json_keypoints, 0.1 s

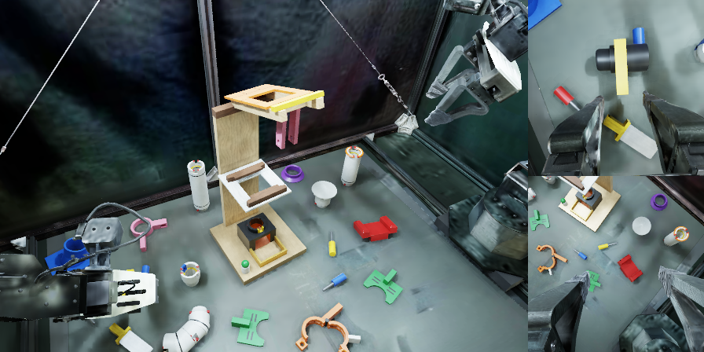R 94 -239 352, 41 41 -81, 71 -71 0, 68. L 167 271 51, 48 -15 -87, -30 -95 -1, 40. Camera -225 189 633, 67 -32 -67, -42 -91 1
{"right": {"points": [43.9, -288.2, 448.9, 62.4, -207.2, 351.7, 124.7, -269.9, 351.5]}, "left": {"points": [110.0, 288.5, 155.5, 158.0, 242.4, 51.3, 176.1, 299.2, 51.6]}}

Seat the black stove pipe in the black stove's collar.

{"right": {"points": [43.9, -288.1, 448.9, 62.6, -207.3, 351.6, 124.8, -270.0, 351.6]}, "left": {"points": [118.3, 287.1, 140.9, 165.9, 241.3, 36.5, 184.1, 297.5, 36.8]}}
